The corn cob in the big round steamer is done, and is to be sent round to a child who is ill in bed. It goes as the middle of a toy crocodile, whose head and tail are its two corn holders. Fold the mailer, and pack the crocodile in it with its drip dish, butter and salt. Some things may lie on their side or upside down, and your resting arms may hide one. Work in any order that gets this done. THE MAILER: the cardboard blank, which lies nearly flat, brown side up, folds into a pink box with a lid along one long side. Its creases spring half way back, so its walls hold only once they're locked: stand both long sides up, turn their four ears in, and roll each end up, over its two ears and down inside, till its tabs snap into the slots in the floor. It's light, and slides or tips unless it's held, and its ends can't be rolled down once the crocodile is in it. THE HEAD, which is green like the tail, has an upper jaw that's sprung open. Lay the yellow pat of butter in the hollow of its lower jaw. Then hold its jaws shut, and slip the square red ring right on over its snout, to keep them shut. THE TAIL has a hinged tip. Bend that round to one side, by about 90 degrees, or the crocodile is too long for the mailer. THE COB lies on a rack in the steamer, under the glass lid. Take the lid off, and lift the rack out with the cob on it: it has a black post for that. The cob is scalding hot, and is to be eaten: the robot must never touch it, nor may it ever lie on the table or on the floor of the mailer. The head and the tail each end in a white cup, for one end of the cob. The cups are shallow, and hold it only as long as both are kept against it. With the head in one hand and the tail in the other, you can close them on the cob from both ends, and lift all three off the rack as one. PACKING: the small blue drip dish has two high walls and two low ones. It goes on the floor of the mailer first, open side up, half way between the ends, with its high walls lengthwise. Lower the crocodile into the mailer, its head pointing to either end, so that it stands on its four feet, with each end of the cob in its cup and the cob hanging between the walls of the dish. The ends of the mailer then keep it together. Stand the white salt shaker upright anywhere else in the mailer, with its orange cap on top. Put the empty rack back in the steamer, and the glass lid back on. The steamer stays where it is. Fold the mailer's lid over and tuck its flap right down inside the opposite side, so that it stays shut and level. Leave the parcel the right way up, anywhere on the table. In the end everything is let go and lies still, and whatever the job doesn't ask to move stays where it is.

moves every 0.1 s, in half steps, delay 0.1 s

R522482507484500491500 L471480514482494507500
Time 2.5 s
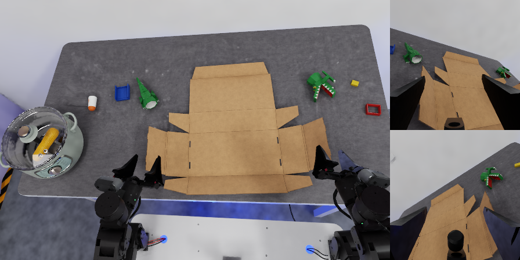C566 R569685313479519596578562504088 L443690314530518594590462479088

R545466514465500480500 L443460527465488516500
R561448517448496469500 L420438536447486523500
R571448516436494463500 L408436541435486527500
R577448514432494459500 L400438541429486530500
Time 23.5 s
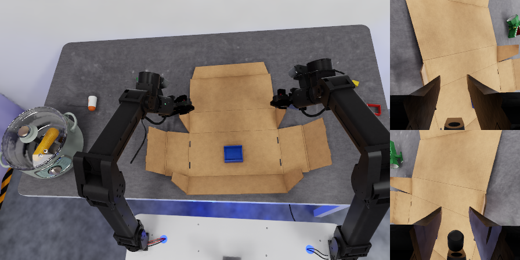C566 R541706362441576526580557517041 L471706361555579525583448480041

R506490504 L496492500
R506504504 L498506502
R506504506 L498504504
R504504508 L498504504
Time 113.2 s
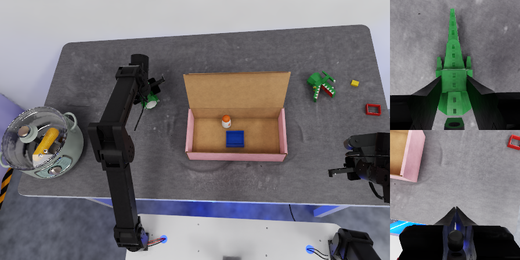C566 R583697306493591541600504509000 L425729389483595527589504545036

L554432421506516502490
L562412413512518503490
L561406409512520503490
L561410407512522503490
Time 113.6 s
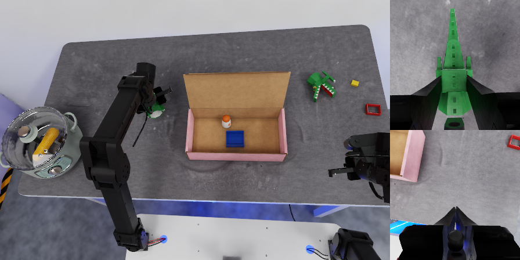C566 R583697306493591541600504509000 L437716371485594531594503535036

L569424400510526503490
L575430398510530503490
L587444399510536503490
L591456401510538503490
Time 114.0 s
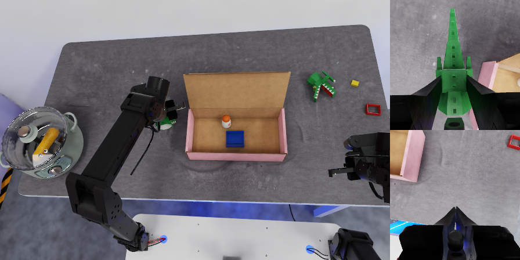C566 R583697306493591541600504509000 L453703350492592539599502515036

L599472403510544501490
L603480407512546501490
L610486410512548499490
L614486416514548497490
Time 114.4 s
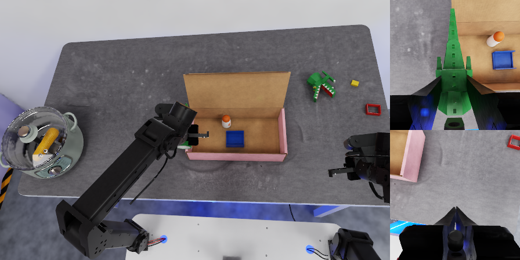C566 R583697306493591541600504509000 L474700330504590543599503484036

L616488422512548497490
L620488426514548495490
L625488431514546495490
L629486437512544493490
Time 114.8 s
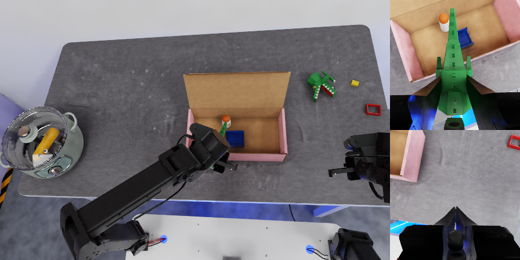C566 R583697306493591541600504509000 L498701313520588543588503452036

L634484449512538491490
L636482455511534489490
L622482462511528489490
L610482466510524491490
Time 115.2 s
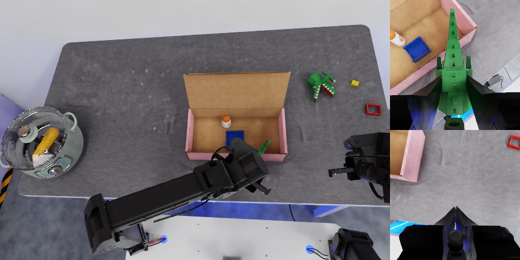C566 R583697306493591541600504509000 L520701303531586540575503434036

L591480473508518492490
L577482478508514492490
L544482490506508494490
L520482499506504496490
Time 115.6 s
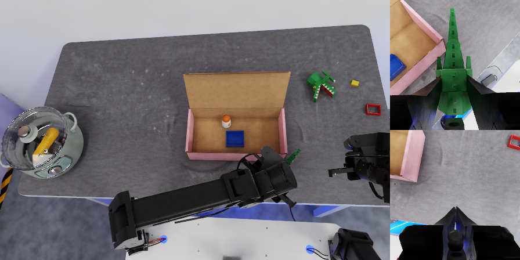C566 R583697306493591541600504509000 L536701297538584538567503426036

L506482506504500496490
L504484506
L504486506
L504486506
L504484506
L504484506
L504484506
L504484504
L504486504
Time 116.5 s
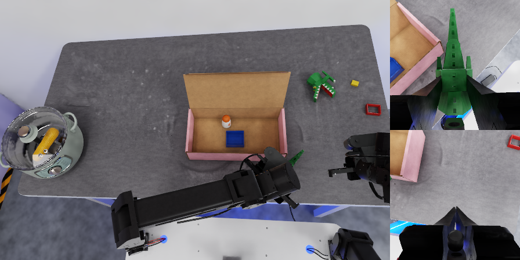C566 R583697306493591541600504509000 L537700296539584538566503425036

L504488504
L504488504
L504488504
L504488504
L502488504
L502490504
L502490504
L502490504
L502490504
L502490504
L502490504
L502492502
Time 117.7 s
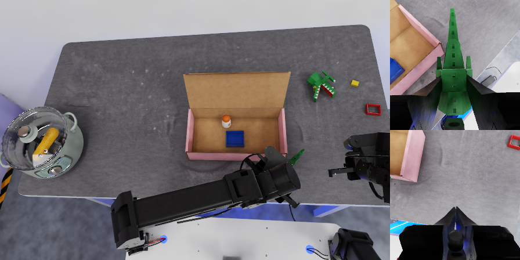C566 R583697306493591541600504509000 L537700297539584539566503425036

L502496502
L502496500
L502496500
L502496500
L502496500
L502496500
L502496500
L502496500
L502496500
L502496500
R476498501497500516500
R454496502494502532500
R428496504489504551500
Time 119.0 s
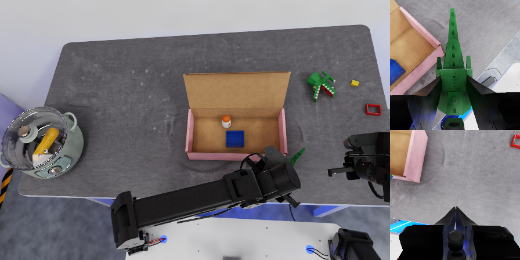C566 R581697306488591540599509509000 L537699297540583539567503425036

R416494504485508559500
R418494504481510557500
R426492504481510553500
R438494501482508545500
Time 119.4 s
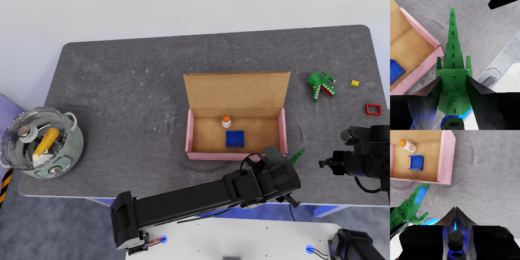C566 R567696308459585533590543502000 L537699297540583539567503425036

R446494501484508539500
R468498502489506523500
R486498501494502508500
hold
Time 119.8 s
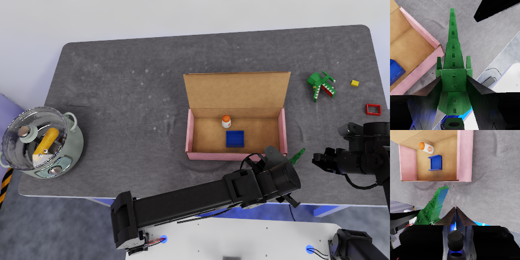C566 R559696308444578528580560494000 L537699297540583539567503425036

hold
hold
R481500519
R464500538498498500500
R460502548496484496500
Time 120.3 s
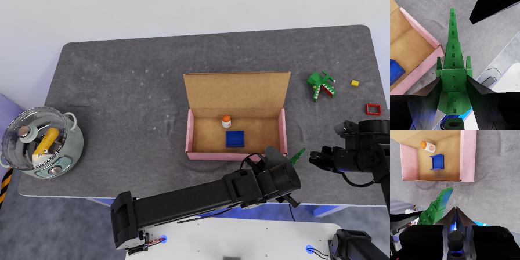C566 R554696311443578526580560495000 L537699297540583539567503425036

R464502546494472492500
R479502527496478494500
R479506511498478494500
R472506505496474494500
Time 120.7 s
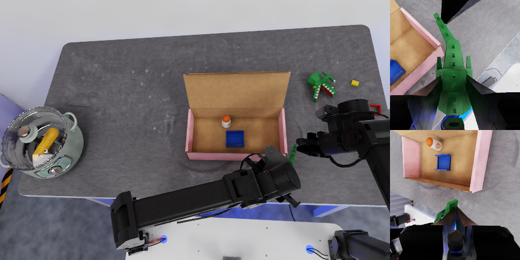C566 R548696317442580515581558505000 L537699297540583539567504426036

R470508508496474494500
R484506503498484494500
R488506497498488496500
R488508495496488496500
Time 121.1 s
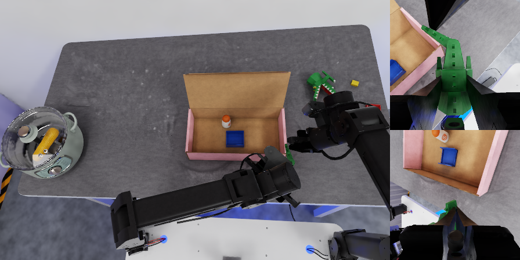C566 R544697318442581507581557513000 L537699297540583539567504426036

R486508493496486496500
R486508493496486496500
R488506493498488496500
R488508495498488496500
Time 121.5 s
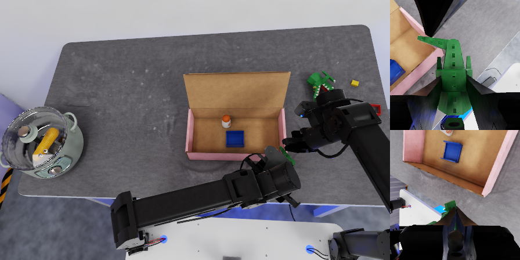C566 R541697318443582501581556518000 L537699297540583539567503425036

R490506495498488496500
R494506496498492498500
R500504496
R500504498
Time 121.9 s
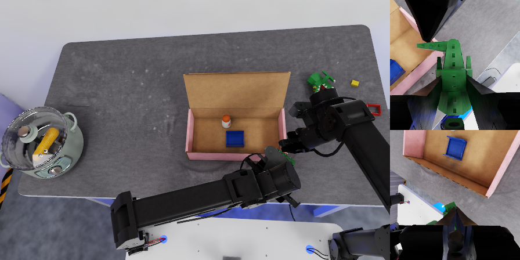C566 R539698317444583498580555522000 L537699297540583539567503425036

R500504498
R500504498
R500504498
R500504498
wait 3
R528480507502502498527
R553460515504502496527
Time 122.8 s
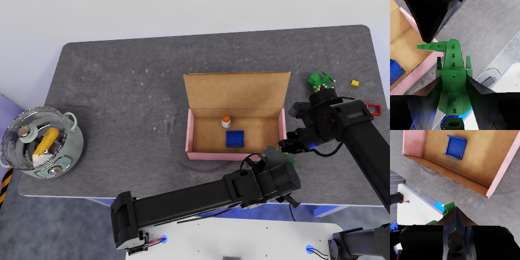C566 R540697317444583497581555522009 L537699297540583539567503425036

R577478554520504491518
R586510584531502484500
R592530605537500478500 L470498504490480501490
R590528616541498476500 L440496505478460501490
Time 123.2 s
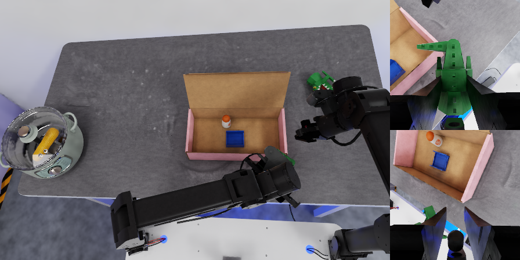C566 R554696328450586509585546526026 L537699297539583539568502426036

R590528618541494474500 L404496507468436502490
R592528617539492472500 L386502508462420504490
R594528617536490468500 L376508504462410506490
R594526617534488466500 L374514502464406508490
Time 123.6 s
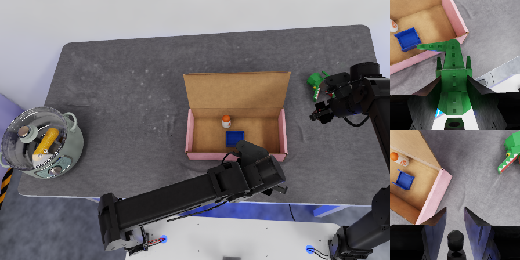C566 R573702352466589530590521539026 L518696300522591536594490466036

R592526615532486466500 L378520502468404508490
R590526612528486466500 L382526502472402507490
R581522600524486469500 L388536500476402509490
R571520588523486471500 L392544498481400511490
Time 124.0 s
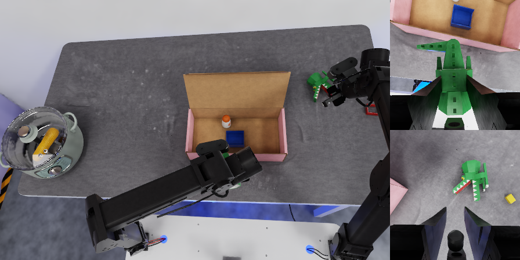C566 R589708372481589542587495549026 L497699302501596527596491528036

R552522571517490479500 L398550497485400513490
R539526560513492483500 L400552497487400515490
R522518535508496492500 L408562497491402516490
R511506515 L416574494493404520490
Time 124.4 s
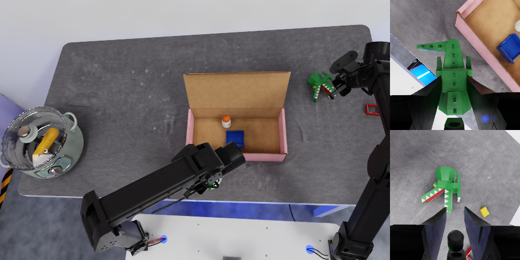C566 R596713382488587548582482553026 L479709304483597515561499579036

R506498508 L428574494497414520490
R504498506 L436566493499422520490
R504498506 L450558493499442516490
R504498506 L461556490499456516490
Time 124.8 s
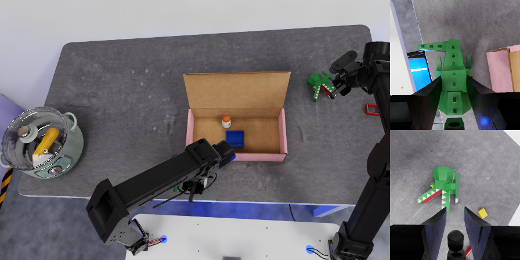C566 R596712383488587548582481554026 L470720304471596504521502598036

R504498506 L475548487497476512490
R504500506 L479542487496490508490
R504500504 L481524489494496506490
R504500504 L481510489494498508490
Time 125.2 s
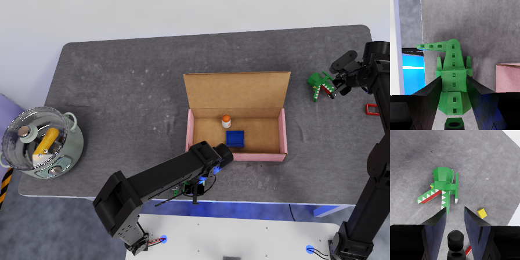C566 R596712383489587548582481554026 L467729304469595501507501600036

R504500504 L483504487494498508490
R504500504 L483506487494498508490
R504500504 L481506489494498508490
R504500504 L481504489494498508490
R502502502 L483504489494498508490
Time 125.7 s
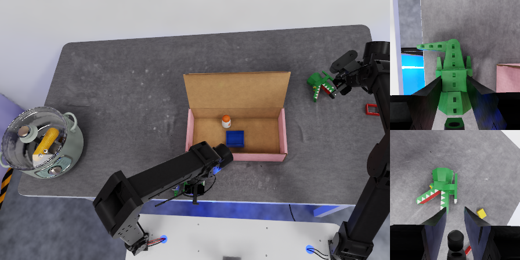C566 R596712383489587549582481553026 L467729304469595501507501600036

L483506489494498508490
L481506487494498508490
L481504489494498508490
L483504489494498508490
L481504487494498508490
L481504487494498508490
R497516512500502498500 L481506489494498508490
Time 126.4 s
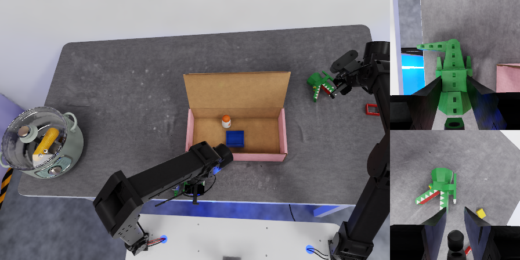C566 R596712383489586549583481553026 L467729304469595501507501600036

R493528522 L481506489494498508490
R491522518 L483504489494498508490
R493516516500500498500 L483504487494498508490
R495512518 L481504489494498508490
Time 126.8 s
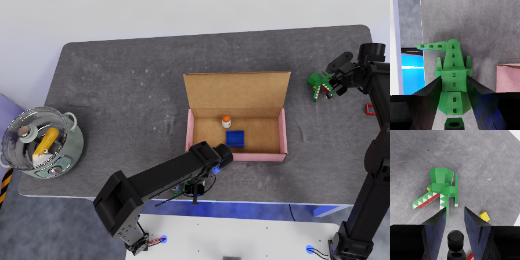C566 R596717386490587548583481552026 L467729304469595501507501600036

R495518516500502496500 L481506489494498508490
R495512510 L483506487494498508490
R497508510 L483504487494498508490
R499506510 L481504489494498508490
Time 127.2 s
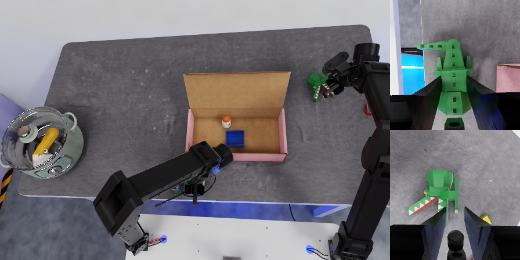C566 R595720388491587548583480552026 L467729304469595501507501600036

R499510510 L481506489494500508490
R497512510 L483506487494500508490
R497512512 L483504489494500508490
R496506508 L481504489494498508490
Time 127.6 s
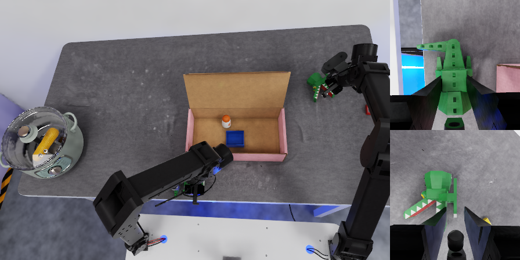C566 R595722390492587548583480552026 L467729304469595501507501600036

R498502504 L481504489494500508490
R498498502 L483506489494500508490
R498498502 L483506489494498508490
L481504487494498508490
L481504489494500508490
L483506489494500508490
L481506489494500508490
L483504489494498508490
L483504489494498508490
L481504487494500508490
L481504489494500508490
L483506489494500508490
L483506489494498508490
R500498500500500500474 L481504489494498508490
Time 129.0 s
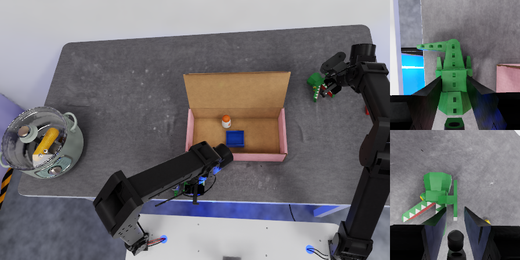C566 R595723391492587548583479552026 L467729304468595501507501600036

R500498500500500500474 L481504489494500508490
R500500500500500500488 L483504489494500508490
L483506489494500508490
L481504489494498508490
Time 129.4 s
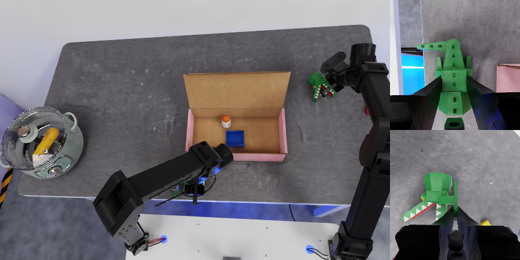C566 R595723391492587549583479552005 L467729304468595501507501600036

L481504489494498508490
L483506487494500508490
L483504487494500508490
L481504489494500508490
L481506489494500508490
L483506489494500508490
L483504489494498508490
L483504489494498508490
L481504489494500508490
L481504489494500508490
L483504489494500508490
L483506487494498508490
L481506489494498508490
L481504489494500508490
R496468492500500504497 L483504489494500508522
R493434482498500506497 L481506489494500508522
R473418439495502518497 L481504487494498508518
R455412404493506528497 L479504485492498508500
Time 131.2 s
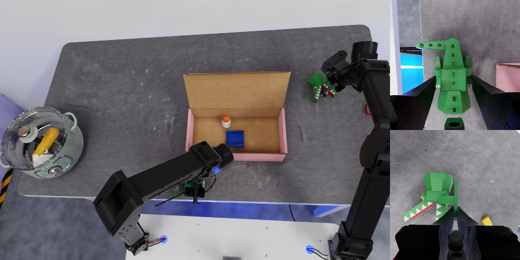C566 R594718387491588546584482552005 L468729304469595502507501600055

R438428383488504537497 L491470484492502504500
R428442380486502539497 L503436484494504498500
R416452380486498539497 L505408486499516472500
R404456385486494539497 L499402484502528452500
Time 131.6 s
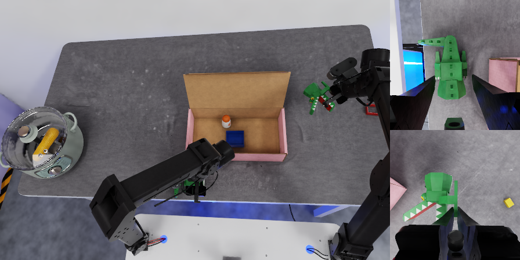C566 R582705363473588539586505550005 L471719305479598505510497599056

R388464394484488539497 L518414499509540443500
R381472398482484537497 L543434510515546443500
R371474409478480535497 L557444517525552445500
R366472417476476535497 L561444521533552444500
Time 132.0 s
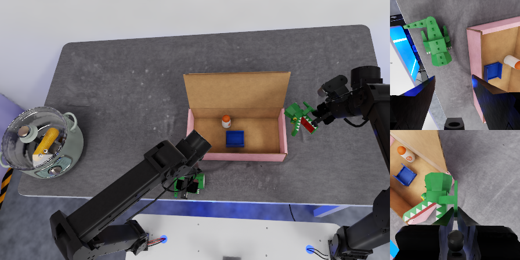C566 R563701346455585527580525555005 L478703308518597517527479594056

R362470427476474533497 L569448526541552450500
R364468431474474531497 L578452530548550453500
R375462448473478527497 L574458528548544459500
R386462462473482525497 L565462527548538465500
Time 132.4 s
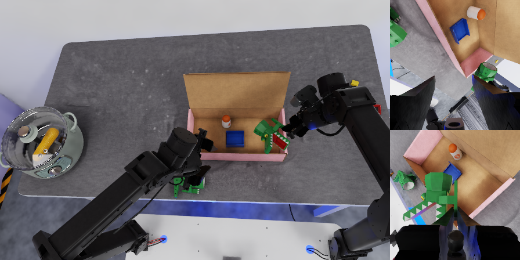C566 R538698334438579506564546562005 L492691313557577530540443572056

R406468471477486519497 L553470523543530474500
R420470472479488517497 L545474520537524480500
R453478480487494513497 L524488509521516489500
R479484487492498508497 L508502502508508498500
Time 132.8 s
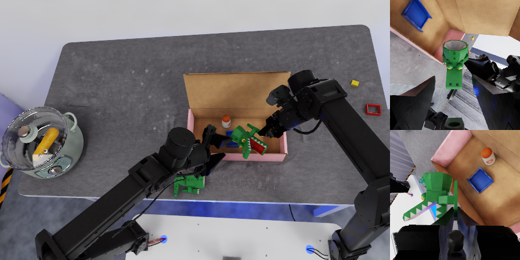C566 R522694329432573491554558561005 L502684318574556536537420547056

R494486492496500506497 L500512496
R496486492496500506497 L498514496
R496486492496500506497 L498514496
R496486492496500506497 L498514496
R494486492498500506497 L498514496
R494486494498500506497 L498514496
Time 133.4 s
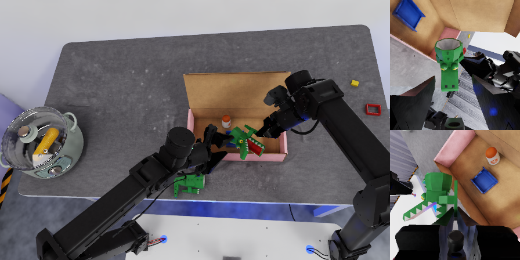C566 R521694329432572489553560560005 L503683318576554537537418544056

R496488494 L498510496
R496488494 L498508498
R496488494 L500504498
R496488496 L500504500
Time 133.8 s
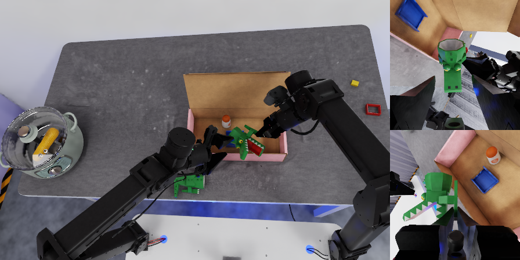C566 R520694329431572489554560559005 L503685318575555536538419544056

R496488496
R496492496
R498492496
R498492498
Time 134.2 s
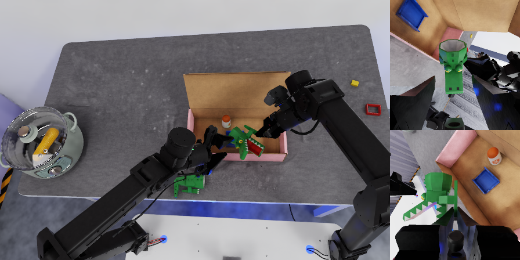C566 R520694328431571489553561559005 L503685318575556535539419545056

R498492498
R498492496
R498492496
R498492498
R498494498
R498494498
R498494498
R498492498 L510506507
R498494498 L521512515
R498494498 L529514519
R498494498 L527508517
R498494498 L523502517502500496500
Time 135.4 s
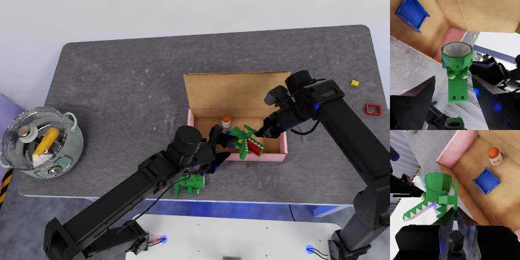C566 R520693328430571489553561559005 L506689320575557534540420545056

R498494498 L519502513
R498494498 L517500511
R500496498 L516498507
L516498507
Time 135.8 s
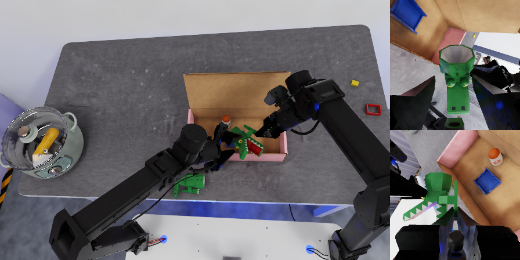C566 R520693328430571489552561559005 L509691322575556534540420545056

L516500509
L514500509
L508496508
L504492506
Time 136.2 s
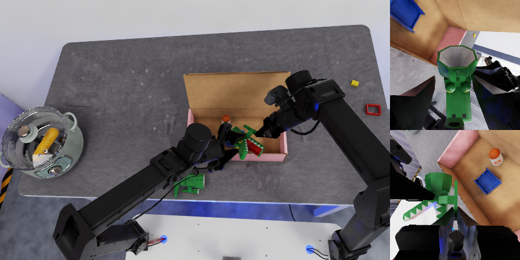C566 R520693328430570489552561559005 L512692323576556533540420545056

L502492504
L502494504
L502494504
L502494504
L502494504
L502494504
L502494504
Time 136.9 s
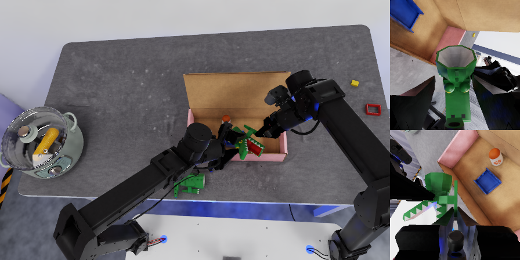C566 R520693328430570489552561559005 L512692323576556534539420545056

L502496502
hold
hold
L500500502500498500460
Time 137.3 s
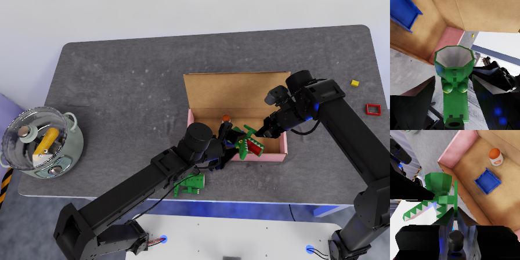C566 R520693328430570489552561559005 L512692323576556534539420545056

L500500500500500500460
L500498500500500500460
L500500500500500500462
L500500500500500500462
